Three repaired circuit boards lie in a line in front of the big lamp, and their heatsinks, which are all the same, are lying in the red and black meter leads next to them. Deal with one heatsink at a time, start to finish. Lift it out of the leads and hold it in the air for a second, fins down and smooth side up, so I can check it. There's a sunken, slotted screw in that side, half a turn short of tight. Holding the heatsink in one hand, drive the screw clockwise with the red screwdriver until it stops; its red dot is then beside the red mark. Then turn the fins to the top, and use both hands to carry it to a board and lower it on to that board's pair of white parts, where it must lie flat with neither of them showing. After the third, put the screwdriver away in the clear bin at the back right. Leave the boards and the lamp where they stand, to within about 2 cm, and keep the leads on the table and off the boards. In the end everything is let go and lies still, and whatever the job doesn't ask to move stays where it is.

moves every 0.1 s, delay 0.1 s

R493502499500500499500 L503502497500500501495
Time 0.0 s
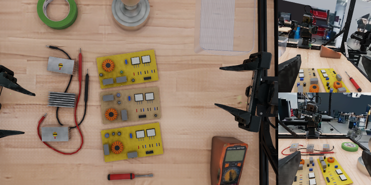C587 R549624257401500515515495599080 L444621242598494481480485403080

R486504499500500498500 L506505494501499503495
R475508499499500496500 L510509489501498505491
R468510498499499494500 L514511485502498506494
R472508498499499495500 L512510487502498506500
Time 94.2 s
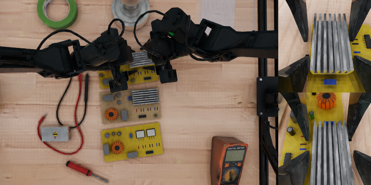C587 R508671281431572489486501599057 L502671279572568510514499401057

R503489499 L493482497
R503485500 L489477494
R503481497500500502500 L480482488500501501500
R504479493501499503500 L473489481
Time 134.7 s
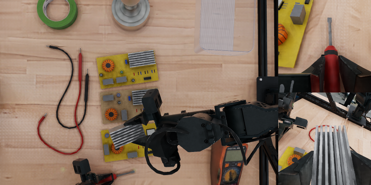C587 R497635229412545484472479594044 L484675188573565518523501403017

R498500495499501499490 L500502500500500500514
R497501493498501498490 L500501500500500500514
R498502491497502498490 L500500499500500500512
R497502489497503498490 L499502500
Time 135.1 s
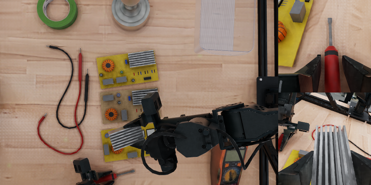C587 R497636226413547484473480594044 L484675189574565519524501403029

R496504486496503497490 L499496499
R495504484496503496490 L498491500
R496505482496504496490 L495479500500501500505
R495504482495505496490 L493469502499501500505
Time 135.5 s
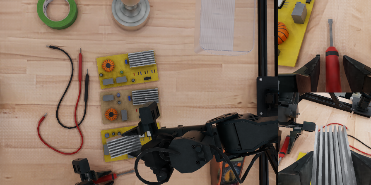C587 R495638220415550486476486596044 L483671189573565519524501403031

R495505483495504496490 L488465503500502501508
R496504484496503496490 L485466505500503501506
R497503489497502497490 L488473504
R497503489497503498490 L487474505500502500506
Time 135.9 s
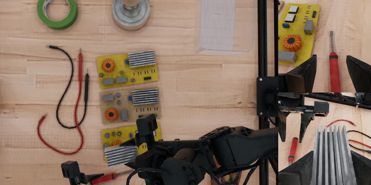C587 R494640214417554488480492598044 L479658190573566516521501402039

R496503488497503498490 L485471506500503501506
R497502489497502498490 L486473505500503501500
R498502491498502498490 L486473506500503501506
R498502491497502498490 L484470507500503501505
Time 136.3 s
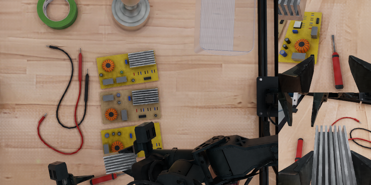C587 R493641210418556489484496599044 L473647192573567513517501402046

R498501492498502498490 L486473505
R498501493498502498490 L491475509500503501510
R497501493 L496475511500503500509
R498501495499501499490 L498482509500502500506
